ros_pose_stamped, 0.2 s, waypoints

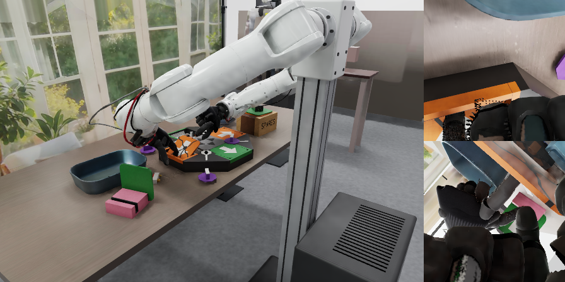R 418 46 95, 5 52 -85, -9 -85 -52, 25, tips -9 -136 194, 3 -157 187, 0 -131 118, 8 -123 102, 20 -127 101. L 458 221 46, -17 14 -98, 48 -86 -21, 85, tips -72 107 188, -54 216 190, -19 132 96, -3 134 89, 8 132 78. Camera -325 938 550, 56 -73 -38, -79 -61 0
right_pose: {position: {x: 0.4185, y: 0.0463, z: 0.0946}, orientation: {x: -0.961, y: 0.049, z: -0.015, w: 0.271}}
right_gripper: {position: 0.0251}
right_thumb: {thumb_x: -0.0085, thumb_y: -0.1365, thumb_z: 0.1942}
right_index: {index_x: 0.0035, index_y: -0.1566, index_z: 0.1871}
right_middle: {middle_x: 0.0003, middle_y: -0.1313, middle_z: 0.1184}
right_ring: {ring_x: 0.0083, ring_y: -0.1231, ring_z: 0.1023}
right_little: {little_x: 0.0202, little_y: -0.1269, little_z: 0.1009}
left_pose: {position: {x: 0.4576, y: 0.2213, z: 0.0464}, orientation: {x: -0.961, y: -0.254, z: 0.065, w: 0.090}}
left_gripper: {position: 0.0846}
left_thumb: {thumb_x: -0.0715, thumb_y: 0.1066, thumb_z: 0.1878}
left_index: {index_x: -0.0540, index_y: 0.2158, index_z: 0.1896}
left_middle: {middle_x: -0.0185, middle_y: 0.1323, middle_z: 0.0962}
left_ring: {ring_x: -0.0034, ring_y: 0.1338, ring_z: 0.0888}
left_little: {little_x: 0.0085, little_y: 0.1320, little_z: 0.0776}

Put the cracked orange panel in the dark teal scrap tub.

right_pose: {position: {x: 0.4189, y: 0.0553, z: 0.0850}, orientation: {x: -0.957, y: 0.047, z: -0.018, w: 0.284}}
right_gripper: {position: 0.0246}
right_thumb: {thumb_x: -0.0085, thumb_y: -0.1363, thumb_z: 0.1943}
right_ring: {ring_x: 0.0084, ring_y: -0.1231, ring_z: 0.1024}
left_gripper: {position: 0.0864}
left_thumb: {thumb_x: -0.0708, thumb_y: 0.1071, thumb_z: 0.1881}
left_index: {index_x: -0.0535, index_y: 0.2153, index_z: 0.1897}
